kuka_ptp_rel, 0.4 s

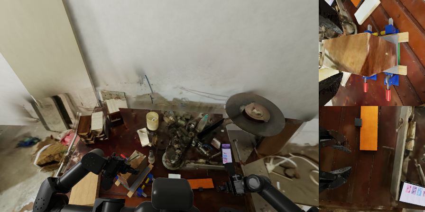R joints -73 -102 85 -133 -124 53 -41, 261 -366 74, 20 3 -98, 14 -99 -1, 40. L joints -15 76 5 -138 -31 -71 -65, 322 221 213, 42 -26 -87, 51 86 -1, 94. Camera -92 34 1226, 68 4 -74, 7 -100 1

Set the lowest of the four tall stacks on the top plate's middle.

R: GRIP(40.0)
L: PTP_REL {A1 -16.78, A2 9.06, A3 -8.47, A4 1.49, A5 10.35, A6 1.45, A7 1.81}
L: GRIP(94.1)
